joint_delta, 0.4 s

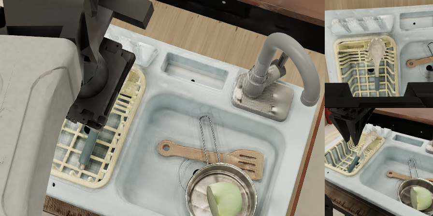R joints 17 79 64 -65 4 20, 214 66 140, 18 -2 -98, -7 -100 1, 28. Camera 53 -97 767, 32 12 -94, 34 -94 0

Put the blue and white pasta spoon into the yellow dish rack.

R502480510490501507500
